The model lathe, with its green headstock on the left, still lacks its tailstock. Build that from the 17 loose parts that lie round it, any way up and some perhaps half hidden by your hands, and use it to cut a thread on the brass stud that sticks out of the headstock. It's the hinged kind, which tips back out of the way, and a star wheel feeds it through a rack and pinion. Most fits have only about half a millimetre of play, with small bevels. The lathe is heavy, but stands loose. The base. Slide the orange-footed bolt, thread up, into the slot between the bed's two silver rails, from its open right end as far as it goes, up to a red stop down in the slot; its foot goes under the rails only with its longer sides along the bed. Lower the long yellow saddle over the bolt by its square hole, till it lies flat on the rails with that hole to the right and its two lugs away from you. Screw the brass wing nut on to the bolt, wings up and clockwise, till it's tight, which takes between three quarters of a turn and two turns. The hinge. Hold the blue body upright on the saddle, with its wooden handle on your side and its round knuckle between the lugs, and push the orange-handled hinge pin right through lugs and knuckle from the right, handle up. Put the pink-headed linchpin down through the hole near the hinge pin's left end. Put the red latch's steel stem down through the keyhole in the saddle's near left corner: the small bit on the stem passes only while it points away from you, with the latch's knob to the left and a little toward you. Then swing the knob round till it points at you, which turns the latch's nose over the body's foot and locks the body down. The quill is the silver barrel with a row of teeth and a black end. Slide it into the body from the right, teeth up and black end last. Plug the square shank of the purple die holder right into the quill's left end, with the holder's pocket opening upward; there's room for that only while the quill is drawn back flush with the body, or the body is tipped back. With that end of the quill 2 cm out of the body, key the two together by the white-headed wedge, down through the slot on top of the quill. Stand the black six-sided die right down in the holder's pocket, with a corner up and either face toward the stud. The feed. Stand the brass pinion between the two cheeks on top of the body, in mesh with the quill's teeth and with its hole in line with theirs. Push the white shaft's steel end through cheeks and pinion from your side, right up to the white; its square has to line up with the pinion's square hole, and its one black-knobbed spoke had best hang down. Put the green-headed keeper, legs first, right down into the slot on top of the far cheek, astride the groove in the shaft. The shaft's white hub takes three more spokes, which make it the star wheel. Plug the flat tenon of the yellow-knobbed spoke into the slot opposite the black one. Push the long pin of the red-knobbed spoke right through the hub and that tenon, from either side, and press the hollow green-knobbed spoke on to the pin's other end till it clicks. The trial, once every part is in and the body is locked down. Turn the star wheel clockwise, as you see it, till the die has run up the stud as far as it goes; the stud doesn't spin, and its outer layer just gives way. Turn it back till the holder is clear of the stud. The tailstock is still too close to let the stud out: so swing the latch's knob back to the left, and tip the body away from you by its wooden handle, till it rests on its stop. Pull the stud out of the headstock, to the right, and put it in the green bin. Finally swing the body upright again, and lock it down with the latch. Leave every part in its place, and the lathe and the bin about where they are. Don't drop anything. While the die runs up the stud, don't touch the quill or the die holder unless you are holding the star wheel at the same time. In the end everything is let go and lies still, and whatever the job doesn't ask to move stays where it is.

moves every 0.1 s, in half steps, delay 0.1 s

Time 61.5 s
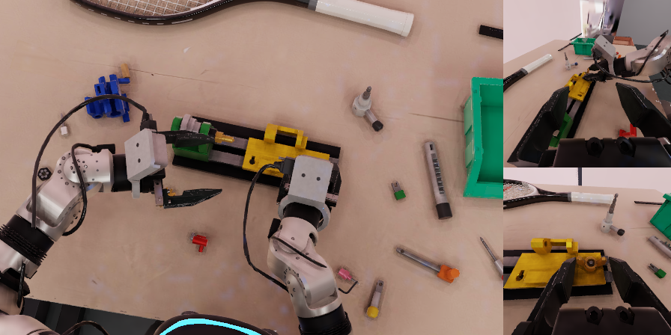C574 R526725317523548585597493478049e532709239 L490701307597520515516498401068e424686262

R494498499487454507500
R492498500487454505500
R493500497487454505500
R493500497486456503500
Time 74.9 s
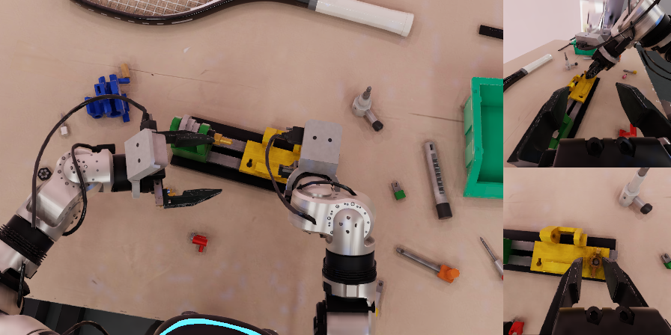C574 R522725314504584554599504485029e532700256 L490701307597520515516498401068e424686262

R504500499
R504500499
R504502499
R504502499
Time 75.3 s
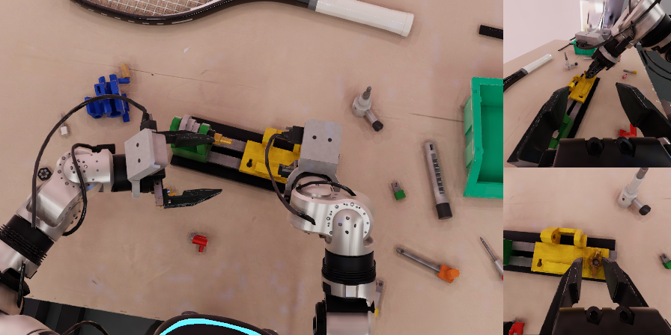C574 R522724314505584555599504485029e532700256 L490701307597520515516498401068e424686262

hold
R502500500500484498525
R502500498502468498525
R500498498502456498515
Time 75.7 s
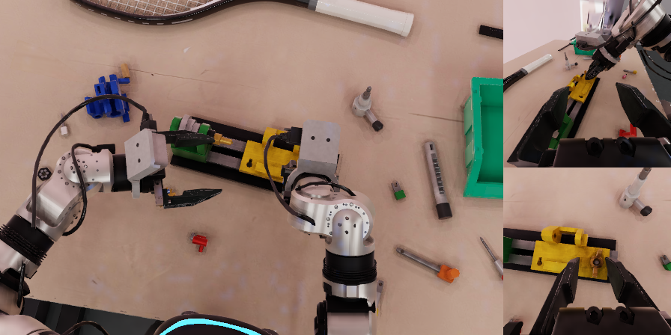C574 R522725314503583555599503490045e533699256 L490701307597520515516498401068e424686262

R496496499502454500500
R494494499504452499500e572464504
R498498498504454499500e578458501
R494498499504454499500
